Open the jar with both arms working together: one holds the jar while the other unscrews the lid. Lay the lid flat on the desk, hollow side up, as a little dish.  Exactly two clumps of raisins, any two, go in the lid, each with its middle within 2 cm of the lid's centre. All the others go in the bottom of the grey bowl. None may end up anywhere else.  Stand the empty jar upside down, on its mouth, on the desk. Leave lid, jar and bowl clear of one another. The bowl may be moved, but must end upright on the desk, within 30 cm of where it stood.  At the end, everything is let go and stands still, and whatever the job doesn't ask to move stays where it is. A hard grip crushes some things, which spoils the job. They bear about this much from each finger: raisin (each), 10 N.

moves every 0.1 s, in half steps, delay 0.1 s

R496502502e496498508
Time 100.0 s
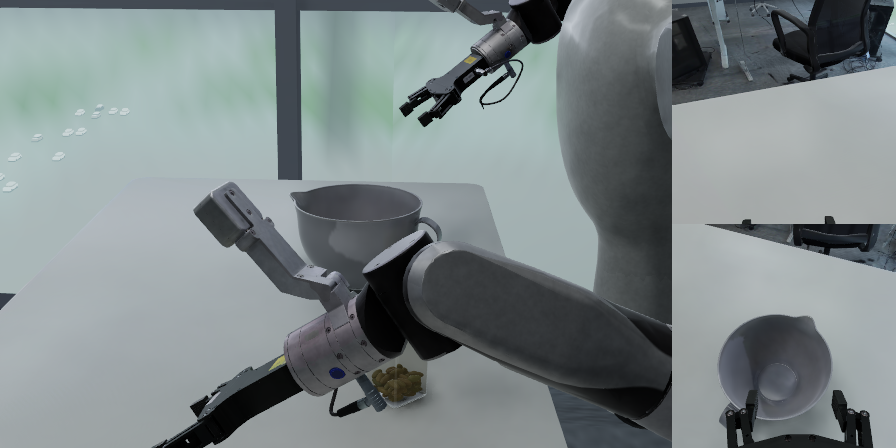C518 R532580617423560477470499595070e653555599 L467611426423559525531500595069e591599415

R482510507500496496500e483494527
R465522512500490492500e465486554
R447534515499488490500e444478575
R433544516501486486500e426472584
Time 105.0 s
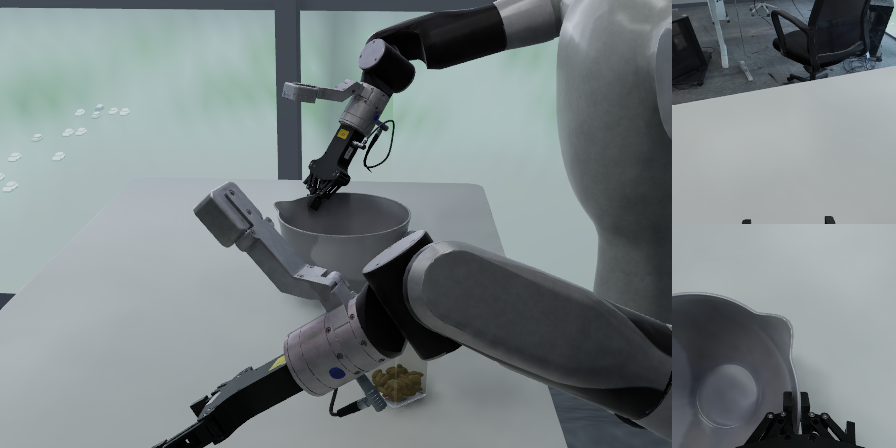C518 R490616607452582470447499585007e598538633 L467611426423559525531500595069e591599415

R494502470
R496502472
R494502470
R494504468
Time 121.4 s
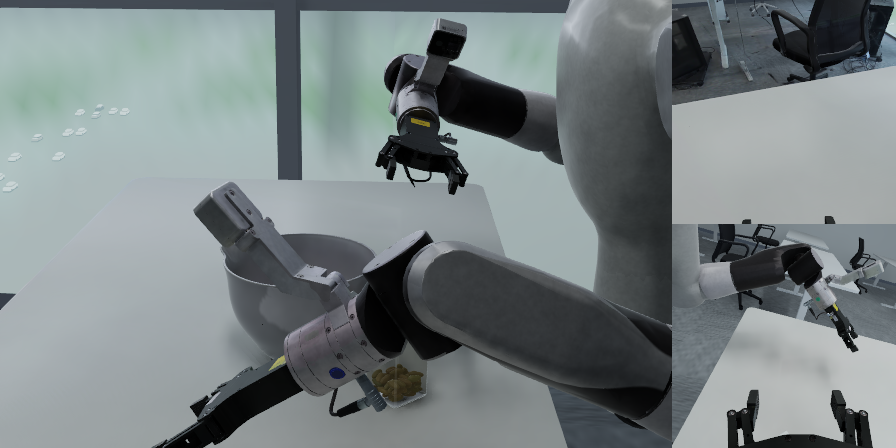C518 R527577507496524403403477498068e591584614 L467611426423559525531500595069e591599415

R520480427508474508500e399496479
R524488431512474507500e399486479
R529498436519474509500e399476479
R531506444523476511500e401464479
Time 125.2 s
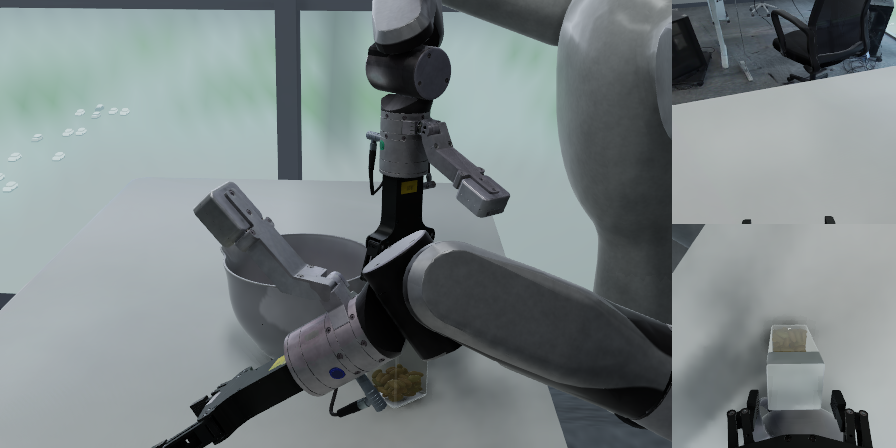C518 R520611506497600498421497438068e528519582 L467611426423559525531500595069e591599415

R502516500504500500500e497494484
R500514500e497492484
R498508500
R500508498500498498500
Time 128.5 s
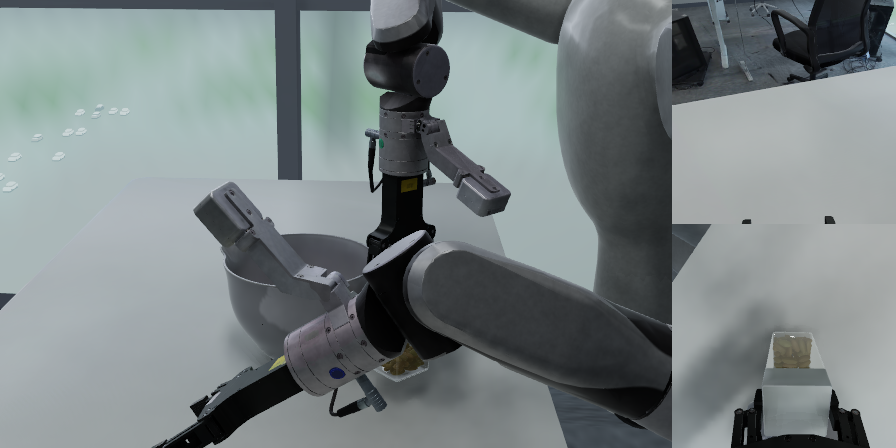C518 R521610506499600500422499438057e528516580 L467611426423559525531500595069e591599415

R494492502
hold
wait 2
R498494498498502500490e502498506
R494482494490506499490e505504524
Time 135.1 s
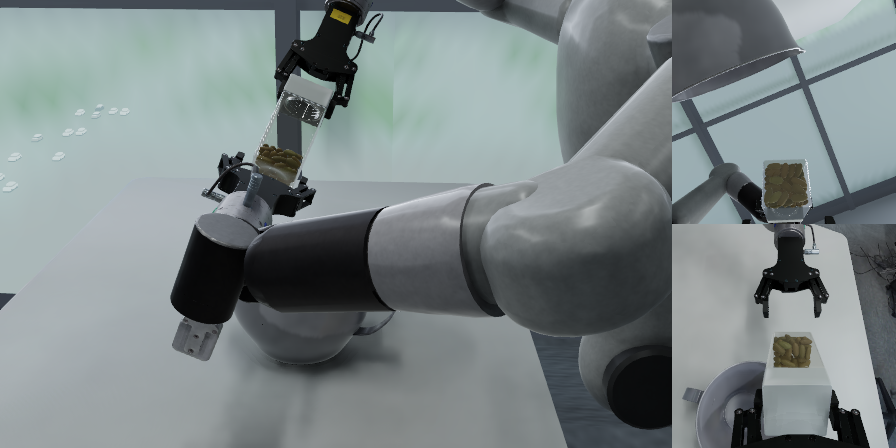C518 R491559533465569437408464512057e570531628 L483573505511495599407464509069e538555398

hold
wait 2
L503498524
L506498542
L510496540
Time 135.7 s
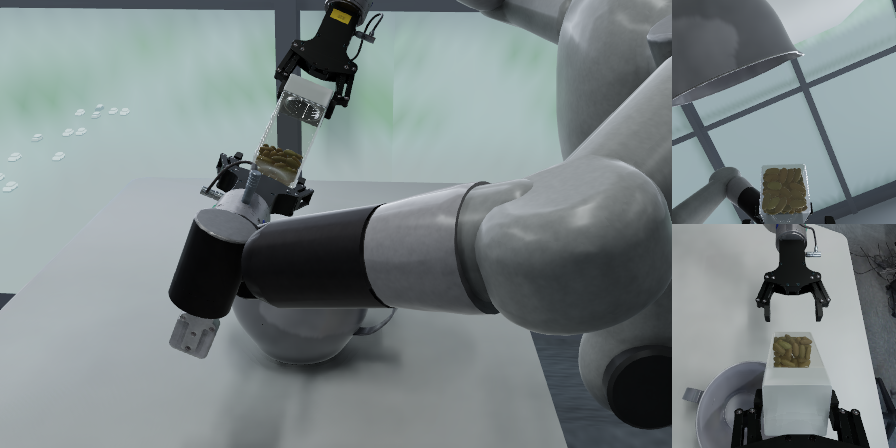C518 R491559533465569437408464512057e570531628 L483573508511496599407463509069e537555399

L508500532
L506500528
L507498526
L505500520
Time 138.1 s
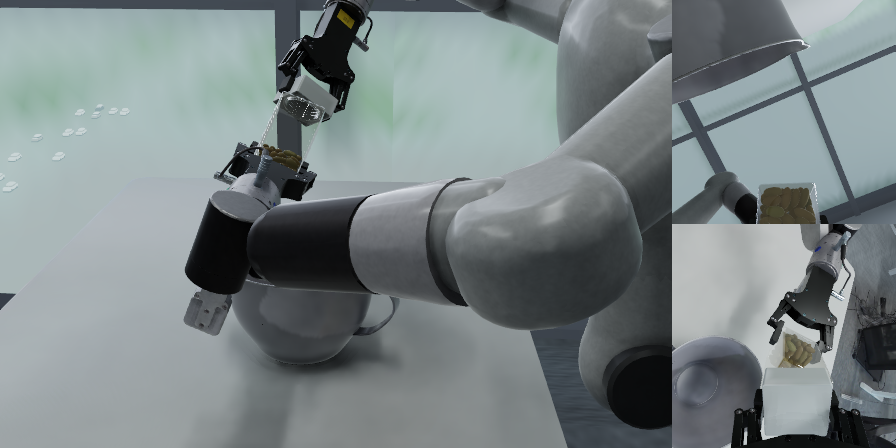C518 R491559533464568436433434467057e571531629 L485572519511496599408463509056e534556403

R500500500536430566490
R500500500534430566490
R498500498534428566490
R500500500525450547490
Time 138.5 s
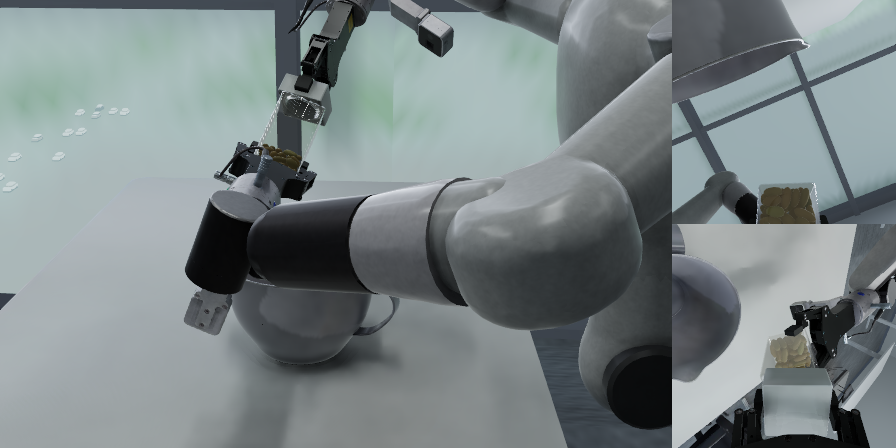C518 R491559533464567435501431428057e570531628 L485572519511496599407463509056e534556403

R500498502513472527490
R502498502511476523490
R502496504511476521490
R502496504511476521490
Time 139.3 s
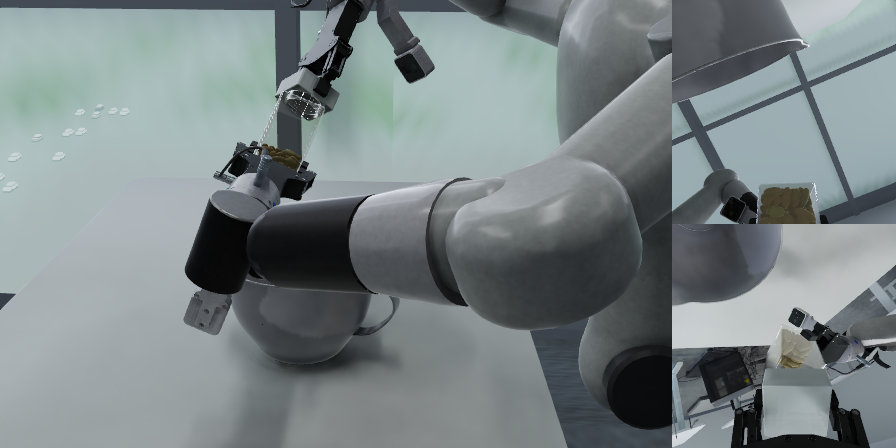C518 R492557534465567434557460428057e570533628 L485572519511496599407463509056e534556403

R509486514
R509480518
R509478520e520484507
R507478520e522484507
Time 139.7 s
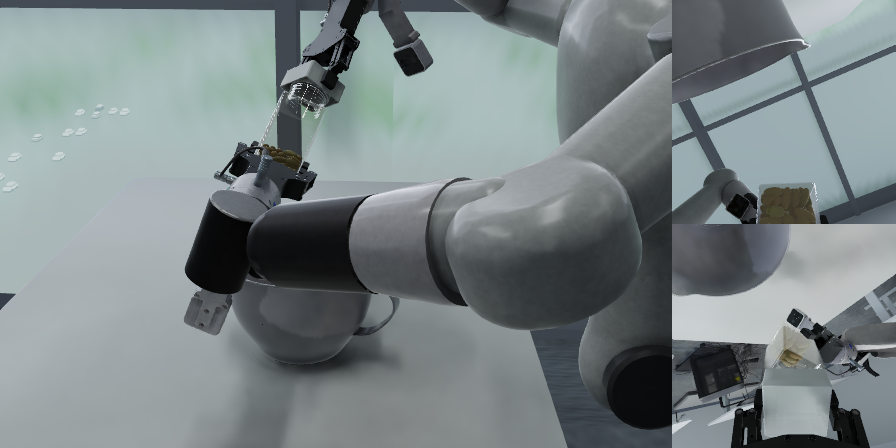C518 R494555537466567434561463430057e571533629 L485572519512496599408463510056e534556403

R503482518
R507486516492502492490
R511488519485504483490
R505490520487506485490
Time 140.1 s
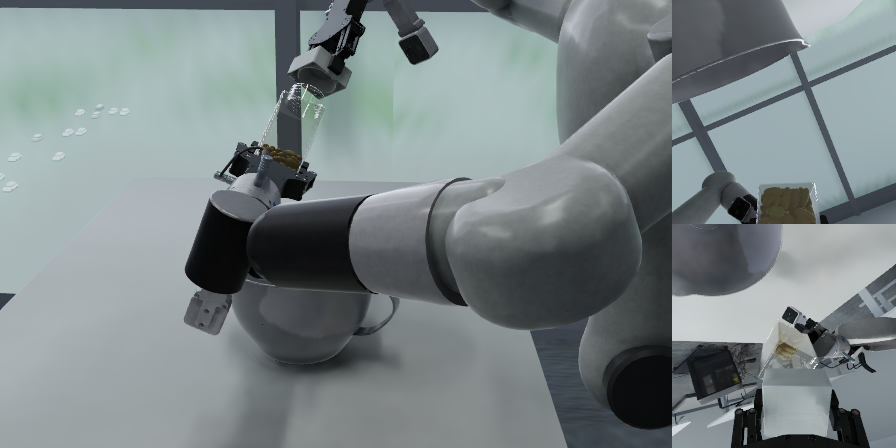C518 R496551540469566432560457432057e574531630 L485572519512496599408463509056e534556403

R501498514485506483490 L508508500499500484490
R502504508479506475490 L514514499498500468490
R504510508476506469490 L520520497496500464490
R505510510476506469490 L520520497496500464490
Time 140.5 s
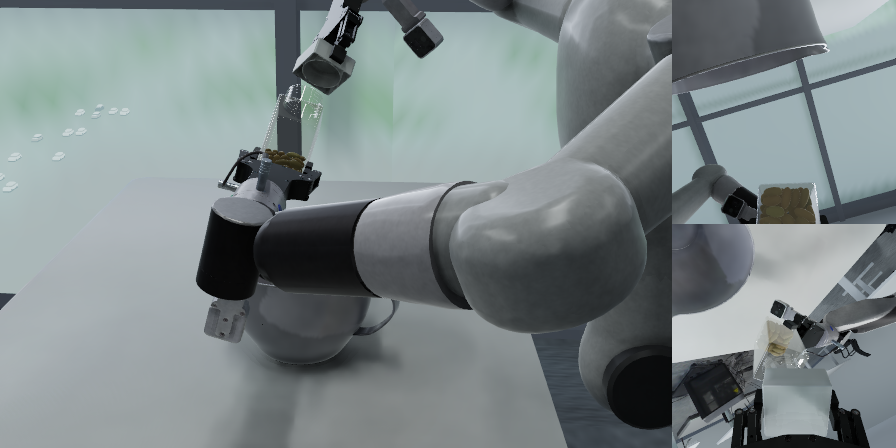C518 R497550541476560424549440437057e576532630 L486574519511496599403477509056e535556402

R501510510476508469490 L520518497496500464490
R503512510476508469490 L520518497496500464490
R503512510476506471490 L518518497496500464490
R503512510476506469490 L520520497496502464490
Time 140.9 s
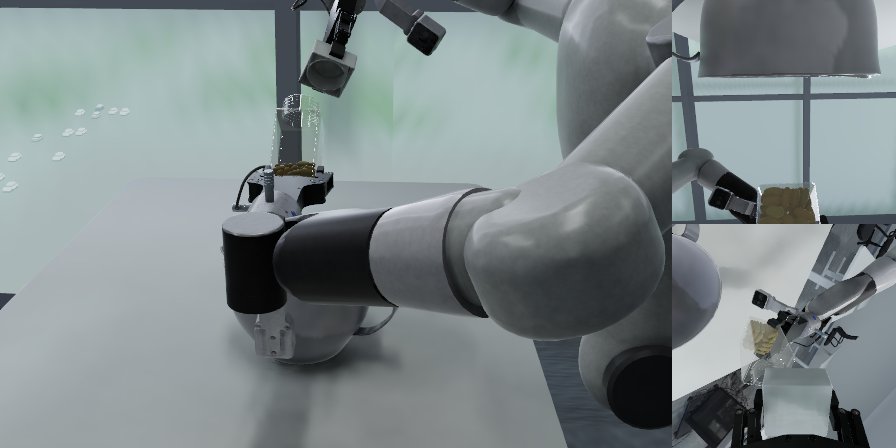C518 R498551542485549414531420448057e577533631 L490577519509496600401504509056e537557400

R502512508476508469490e506496502 L520518497496502464490
R503510510476508471490 L520518497496500464490
R500504508476508471490 L518518497496500464490
R502508508476506471490 L518520497496500464490
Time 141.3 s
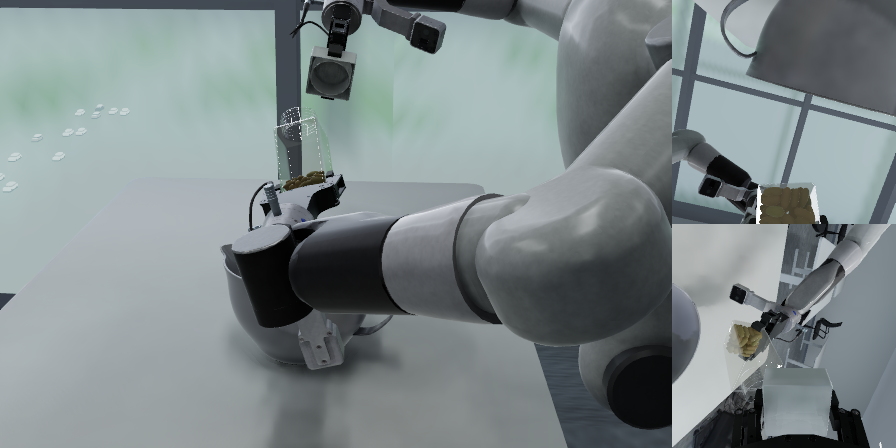C518 R499552543490535407510407464057e578533631 L493580519508496600405531509056e538557399

R505512510476506469490 L518518497496500464490
R505510510476506469490 L520518497496500464490
R503514510476504469490 L520518497496500464490
R503514510476504469490 L520518497496500464490
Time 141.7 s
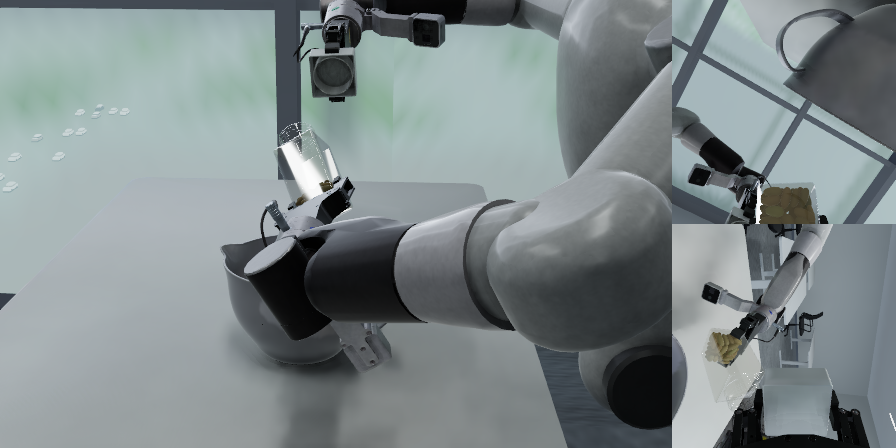C518 R500552544491520402488402481057e579535631 L497584519507497600417555508056e540558398

R505516510476504469490 L518518497496500464490
R505516510474504469490 L518518497498500464490
R502516506485502481490 L512512497499500478490
R502516506487502483490 L512512497497500480490
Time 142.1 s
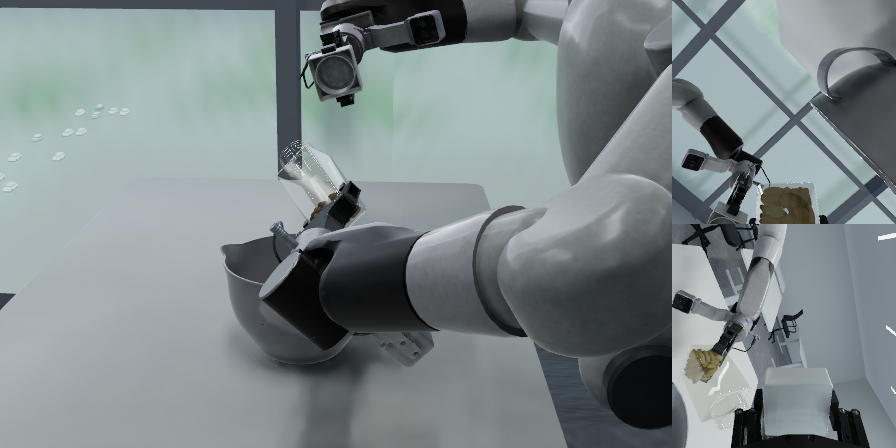C518 R501552546491505401469405498057e580539631 L500587518507498600433574506056e541558397

R504510506483504477490 L512510497497498474490
R504514504487504481490 L512510497499500478490
R504512504489504483490 L512510497499500480490
R502506504485504481490 L510510497499500478490
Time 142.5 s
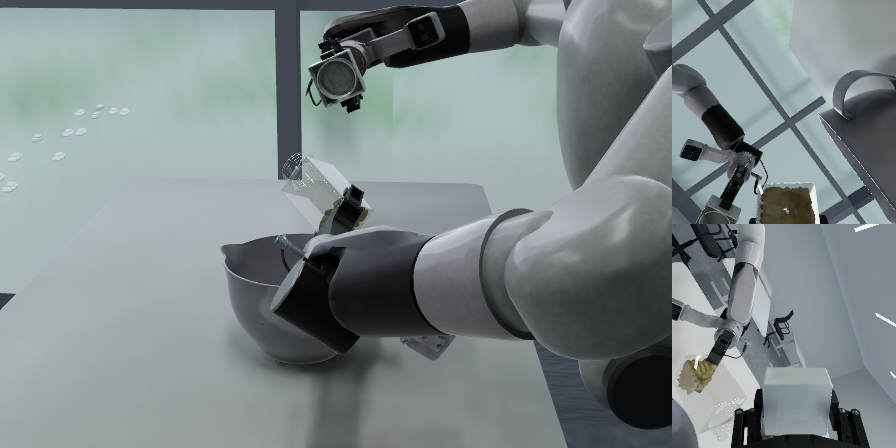C518 R502553546489495401457410509057e582541632 L502589518506499600446584504056e542559396

R502510504487504481490 L512510497499500478490
R504510502491502486490 L508508498499500486490
R504508502491502488490 L510508497499500486490
R502508502489502487490 L508508498497500484490
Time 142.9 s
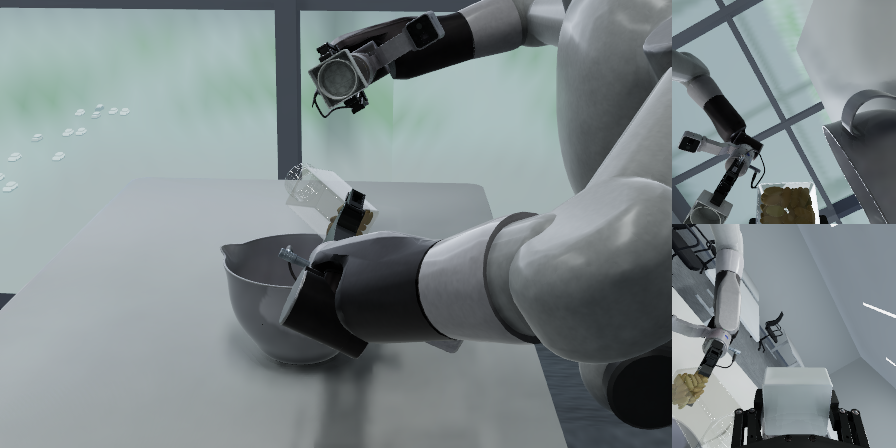C518 R502554547485488402448416518057e583541632 L503591518506499600457590503056e543559395

R502508504489502487490 L510508497497500484490
R504508502491502488490 L508504498499500486490
R504508502493502488490 L508506500499500488490
R502506502496502492490 L504504500500500492490
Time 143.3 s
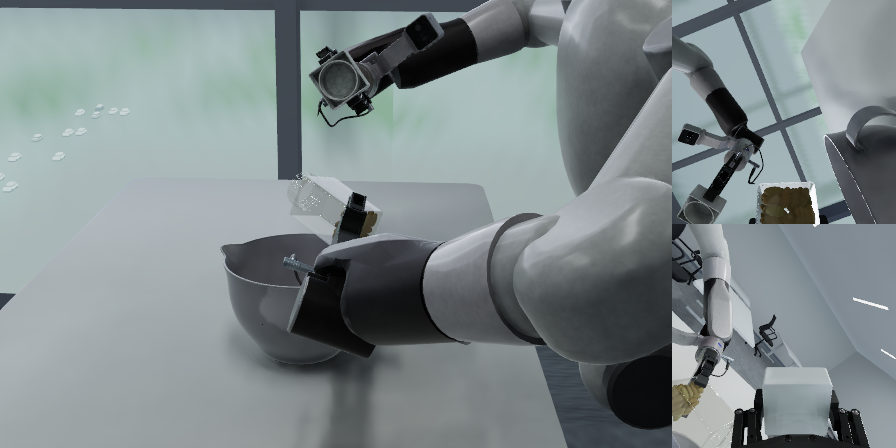C518 R502554547483482403442423525057e583542632 L505593518505500600467594502056e543559395

R502506502496502492490 L504504498500500492490
R502506502493502490490 L506504498499500490490
R502508502493502490490 L506506498499500490490
R502508502493500490490 L506504500499500490490
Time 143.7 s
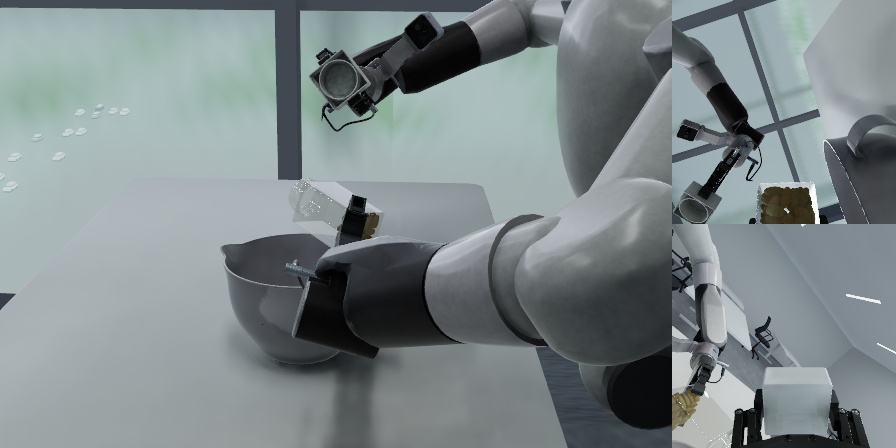C518 R502554548481478404438427529057e584542632 L505594518505500600473596501056e544559395

R502506502493502490490 L506506500499500488490
R502506500493502490490 L508504498499500488490
R502506502493502490490 L506506498499500488490
R502506500498500494490 L504502498500500494490
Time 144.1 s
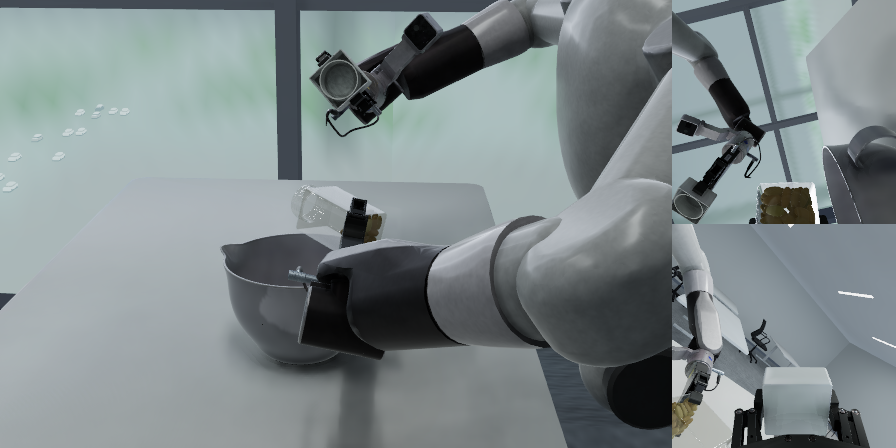C518 R502554548478475406434432534057e584542632 L506595518505501600481598501056e544559395

R504508502491502486490
R504506504485504479490
R504512504487504479490
R502510502493502490490e508510500
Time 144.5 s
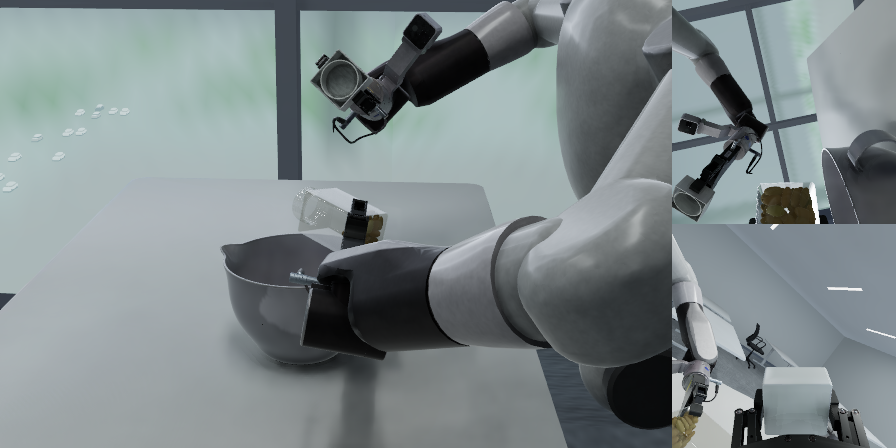C518 R503555549474470408429442540057e585542632 L507595518505501600482598500056e544559395

R502508500e506510500
R502510500
R502508498
R502504498
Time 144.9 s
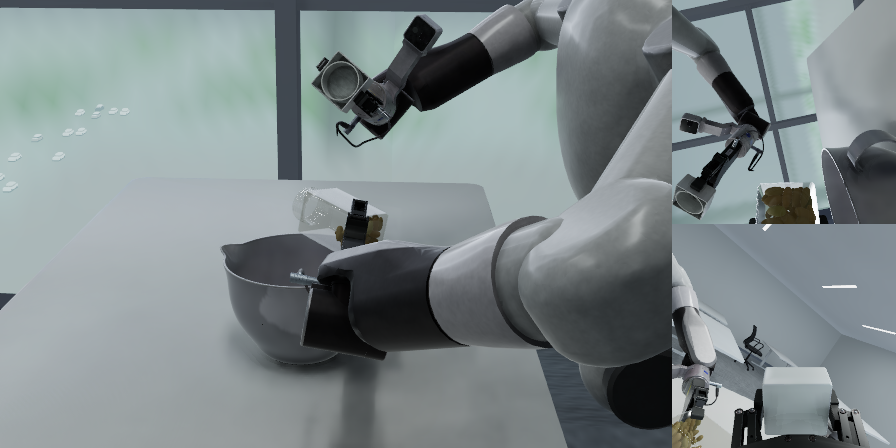C518 R503555549472468409428445541057e586543632 L507595518505501600482598500056e544559394

R500504498
hold
hold
hold
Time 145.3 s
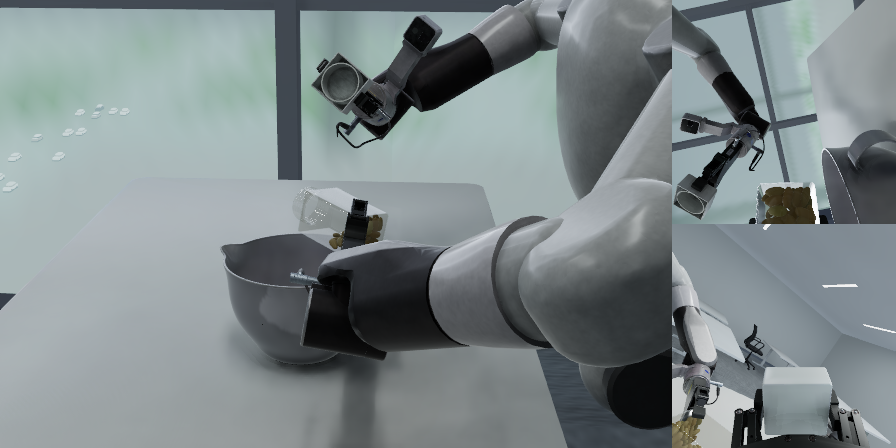C518 R503556549472469409427445541057e586543632 L507595518505501600482598500056e544559395

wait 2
L498504500499500484490
L498508500498500466490
L498512500498500462490
L498510502498500464490
L496510502496502464490
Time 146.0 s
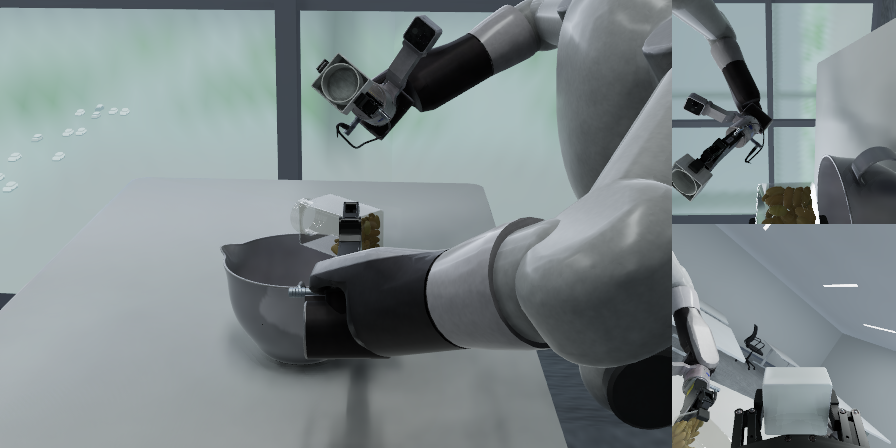C518 R503556549472469409427445541057e586543632 L506596517505500600506600500056e544560395

L496510500496502464490
L494506500498500466490
L496506500498500466490
L494504502498502466490
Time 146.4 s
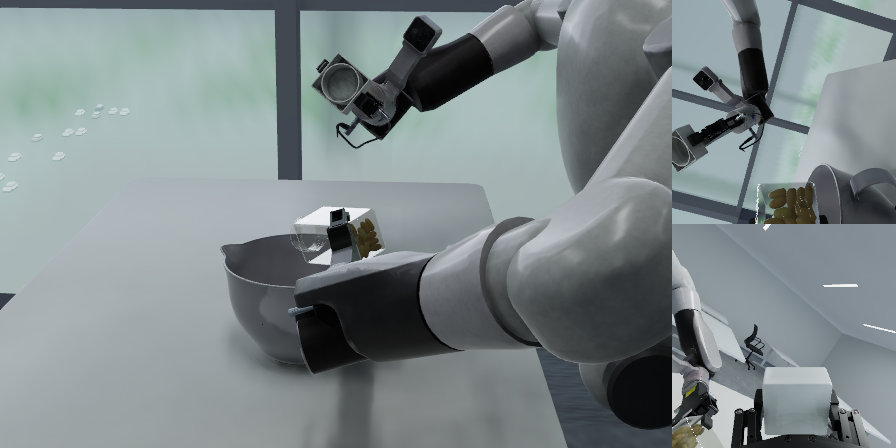C518 R503556549472469409427445541057e586543632 L505598517505500600533594499056e542559396

L490502503498502468490
L488500501496502470490
L488498501496502470490
L486496501498500472490
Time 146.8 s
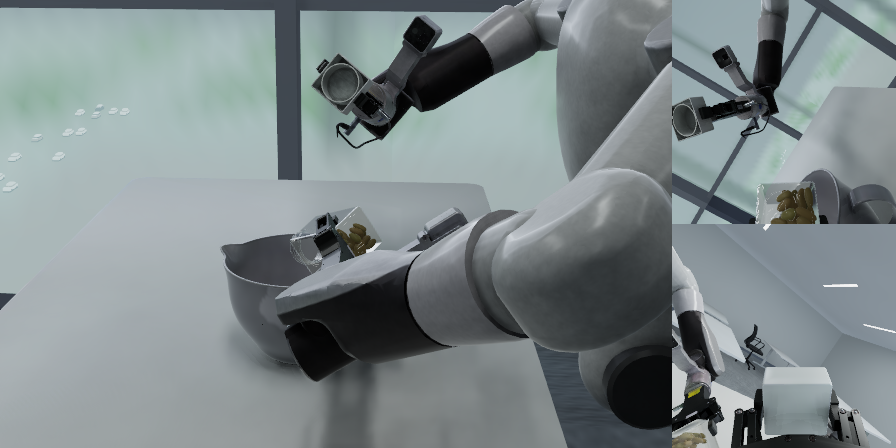C518 R503556549472469409427445541057e586543632 L503598517505500600556583497056e540558397

L488498501498500472490
L488498501496502472490
L488498503497502474490
L486498503497502476490
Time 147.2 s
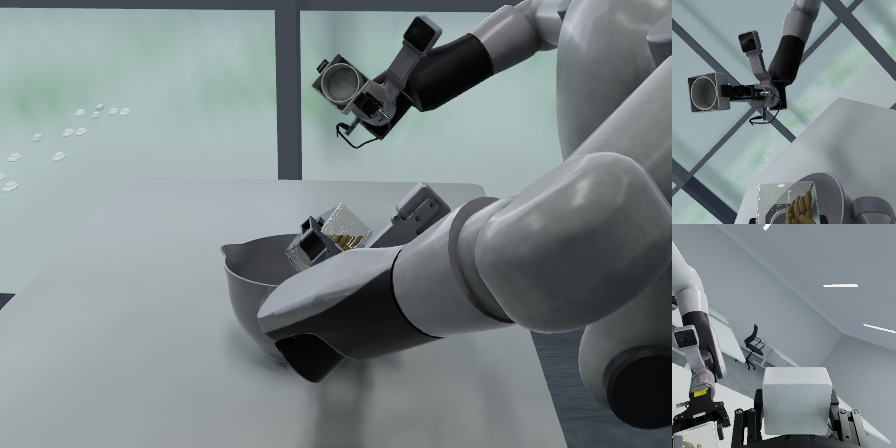C518 R503556549472469409427445541057e586543632 L501598517505500600574568496056e538556399

L488500503497502476490
L486500503497500478490
L486502503495500480490
L486504503495502480490
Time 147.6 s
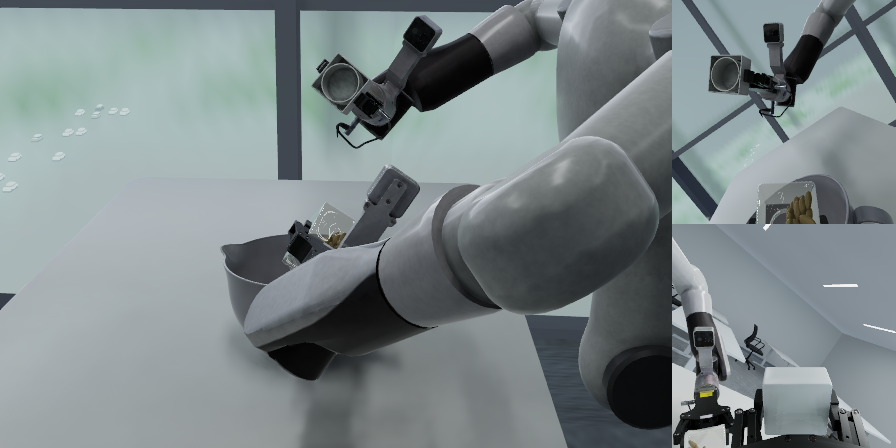C518 R503556549472469409427445541057e586543632 L498599518505501600585553495056e535554400

L484502503495502478490
L484502503495500478490
L484500503495500480490
L486502507491500478490
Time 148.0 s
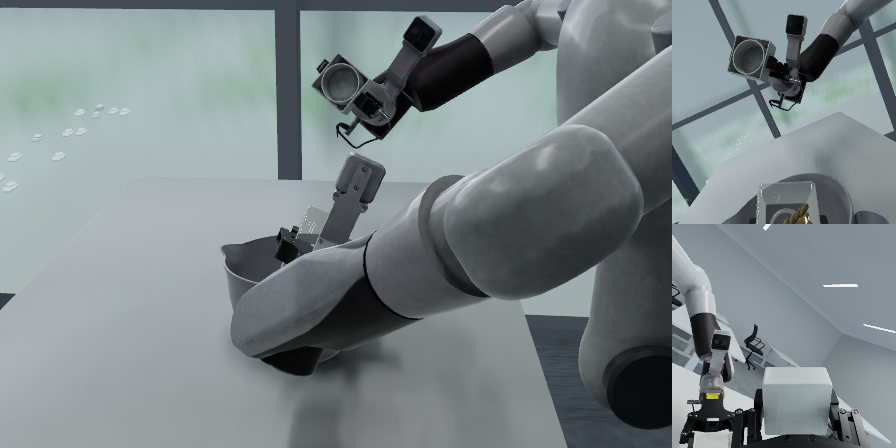C518 R503556549472469409427445541057e586543632 L495600518505504600593537494056e533552402

L484502509487498479490
L485498511485498481490
L487498513485500481490
L487496517483500481490
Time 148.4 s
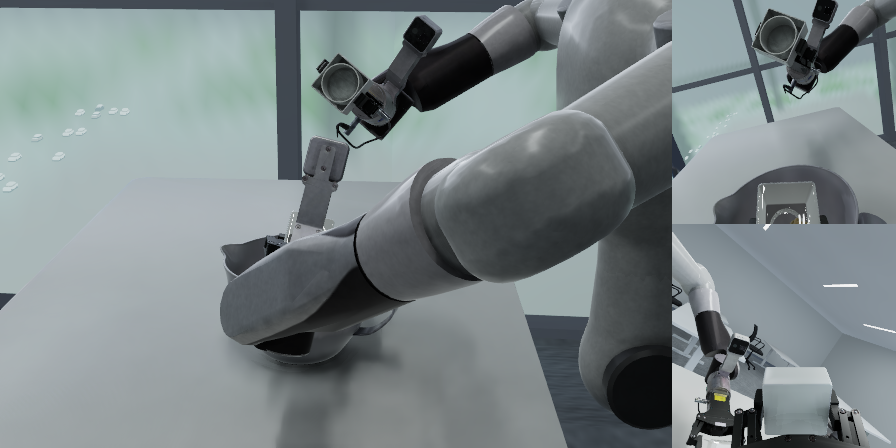C518 R503556549472469409427445541057e586543632 L492601519504513599598519493056e532549403

L487494519479498481490
L489480523473498485490
L494468528470498492490
L494456532468500496490
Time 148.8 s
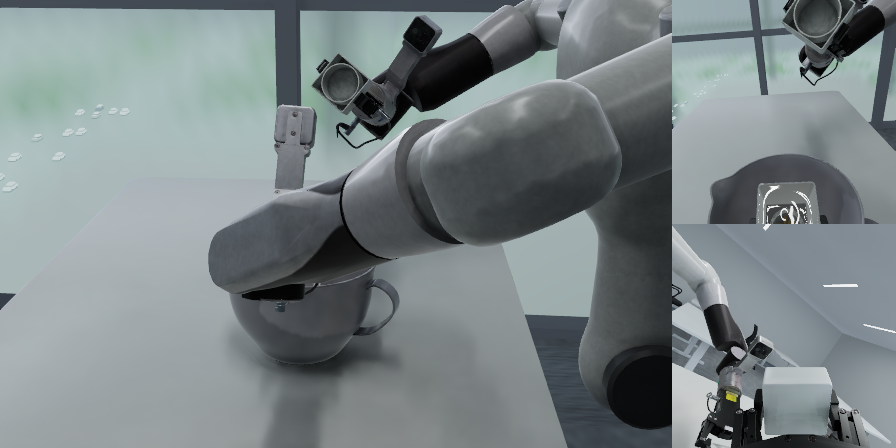C518 R503556549472469409427445541057e586543632 L489601522504531595600504494056e529542405

L494450532466500498490
L491434527464500502490
L493426522464502504490
L491418521464504506490
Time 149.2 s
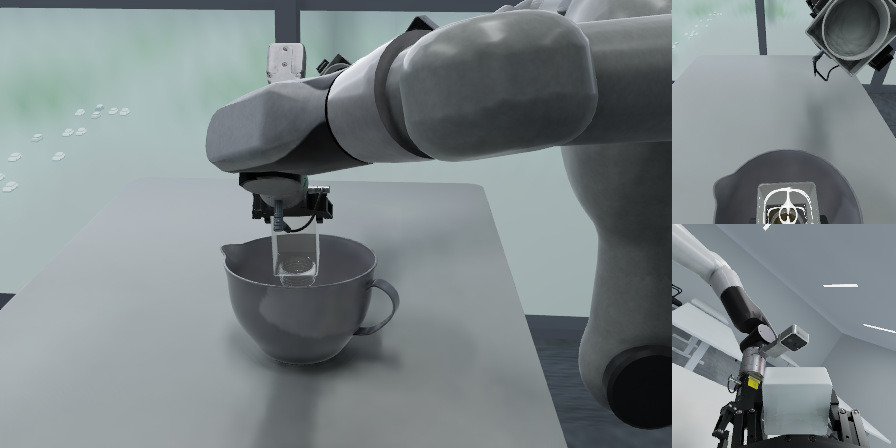C518 R503556549472469409427445541057e586543632 L488592527504556583600499496056e526530409

L493418518464504506490
L491444513480502505490
L494474508
L498496500
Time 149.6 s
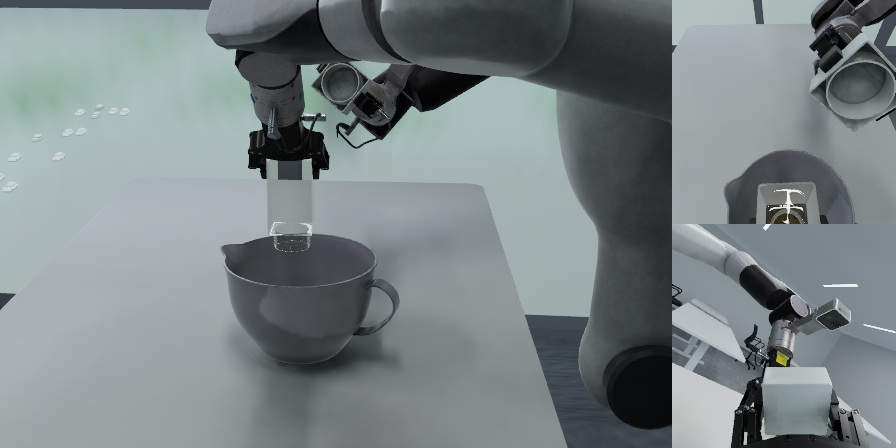C518 R503556549472469409427445541057e586543632 L487580529504571571600500494056e524518416

hold
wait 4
L489500473500490500490
L477500445502480500490
L474498433502478500490
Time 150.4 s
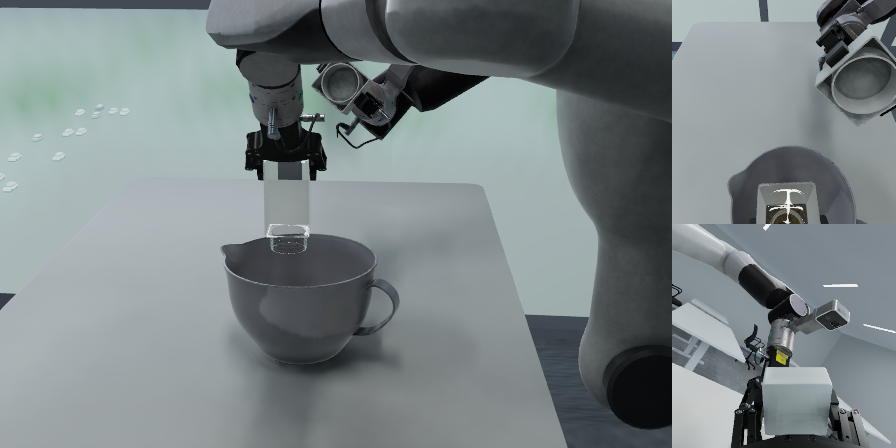C518 R503556549472469409427445541057e586543632 L485580526501571571600500499056e525518413

L476500433502478500490
L476500433502476500490
L476500435502478500490
L479512439502480500490
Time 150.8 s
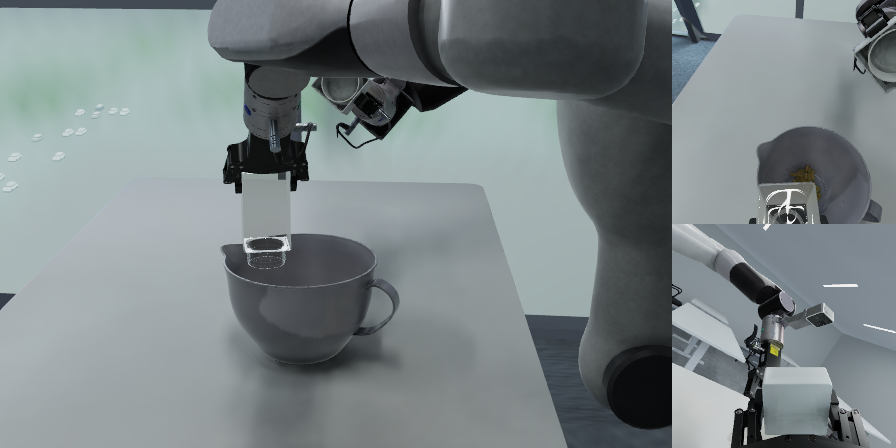C518 R503556549472469409427445541057e586543632 L480580512489570571599500515056e532520402

L479524439502478500490
L483530441502480500490
L487546453502484498490
L490560462500488498490
